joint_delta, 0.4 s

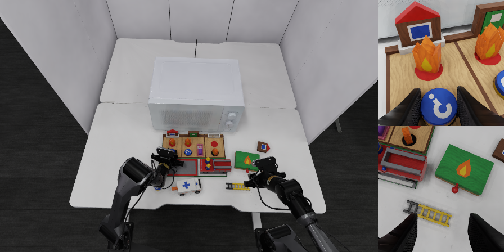R joints 17 51 -36 -3 46 3, 223 -246 192, 51 14 -85, 27 -96 0, 51. L joints -36 123 -37 -24 -52 5, 392 122 29, 85 -20 -49, -23 -97 0, 35. Camera -93 47 1073, 52 -1 -85, 2 -100 2

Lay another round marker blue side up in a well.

R500500500500500500484 L498499501499501500514
